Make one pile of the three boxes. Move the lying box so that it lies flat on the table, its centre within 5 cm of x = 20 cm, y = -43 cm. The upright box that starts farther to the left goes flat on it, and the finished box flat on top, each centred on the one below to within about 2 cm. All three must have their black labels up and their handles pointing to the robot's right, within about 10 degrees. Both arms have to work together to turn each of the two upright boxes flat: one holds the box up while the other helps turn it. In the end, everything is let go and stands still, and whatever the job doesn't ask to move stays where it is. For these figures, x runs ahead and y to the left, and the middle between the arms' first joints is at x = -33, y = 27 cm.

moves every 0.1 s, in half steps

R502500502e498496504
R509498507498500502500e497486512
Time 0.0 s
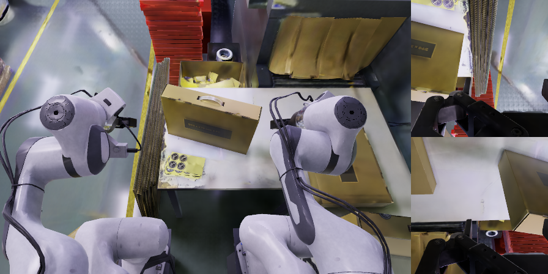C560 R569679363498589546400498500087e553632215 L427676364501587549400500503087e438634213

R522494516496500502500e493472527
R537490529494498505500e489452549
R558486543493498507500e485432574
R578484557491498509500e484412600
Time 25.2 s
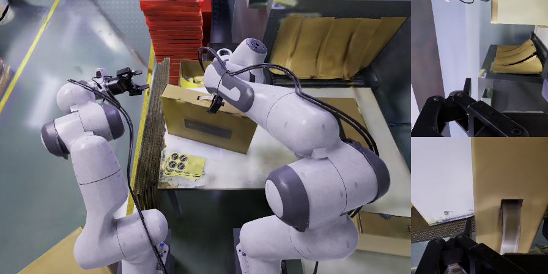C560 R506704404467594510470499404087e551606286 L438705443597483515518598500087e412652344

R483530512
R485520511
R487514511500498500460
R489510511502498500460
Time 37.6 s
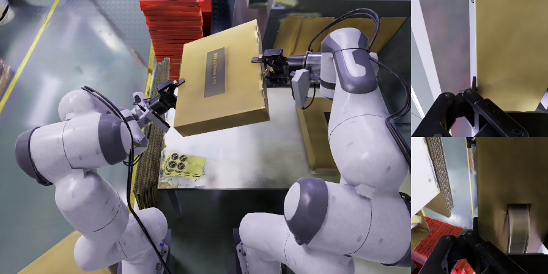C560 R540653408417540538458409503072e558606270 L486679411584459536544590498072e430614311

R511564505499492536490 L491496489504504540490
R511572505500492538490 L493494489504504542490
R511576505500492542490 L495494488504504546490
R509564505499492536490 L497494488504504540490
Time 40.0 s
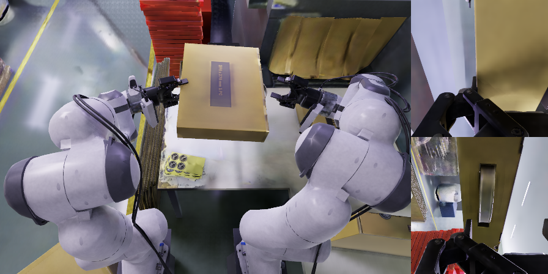C560 R562675407409499541500400497087e569610297 L486679408594502534498600500072e439607290

R501520488492484503500 L505490506
R501520486492484501500 L502492504
R499520488492484501500 L502496502
R493520489492486501500
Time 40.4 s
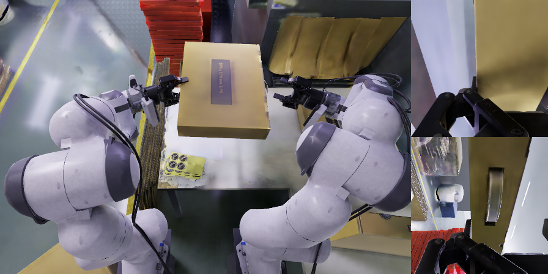C560 R565675406408499540500400497087e569610298 L486678409594500535500600500072e439607291

R487518491492486503500
R483520492492486503500
R481520492492484503500
R481520492492484503500
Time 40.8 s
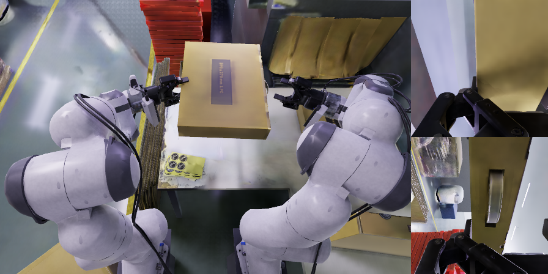C560 R564675405408499539500400498087e570610298 L486678409594500535500600500072e439607291

R486518497492488503500
R490512501494492501500
R492506503496494500500
R492498503
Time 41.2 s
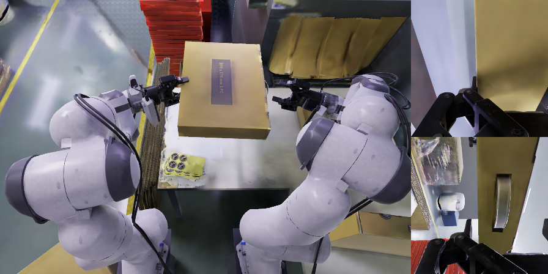C560 R563678405406499534501400500087e570611301 L486678409594500535500600500072e439607291

R494494503
R496494500
hold
hold
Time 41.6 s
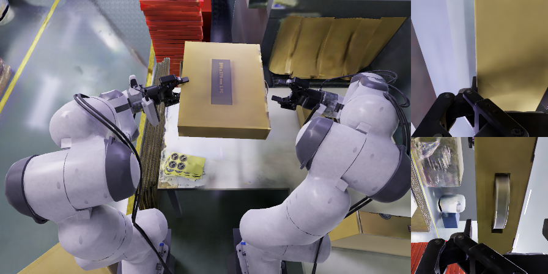C560 R563677405406499533501400501087e570611302 L486678409594500535500600500072e439607291

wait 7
R505498493498506498500
R511496489495508494500
R528494477493518489500
R543488466490526483500
